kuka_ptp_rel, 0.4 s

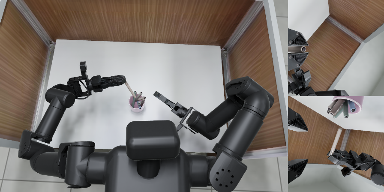R joints -105 -33 168 -140 1 57 -68, 353 -36 240, 58 82 -5, -20 20 96, 60. L joints -7 52 -13 -103 70 32 -54, 419 133 258, 22 -97 -1, -78 -18 60, 15. Camera 8 14 1267, 31 1 -95, 4 -100 0

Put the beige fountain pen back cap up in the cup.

R: PTP_REL {A1 0.28, A2 -1.11, A3 -0.13, A4 0.05, A5 2.00, A6 -0.09, A7 1.65}
R: GRIP(60.3)
L: PTP_REL {A1 4.16, A2 3.35, A3 2.29, A4 -4.68, A5 -5.38, A6 -6.35, A7 -0.08}
L: GRIP(0.0)
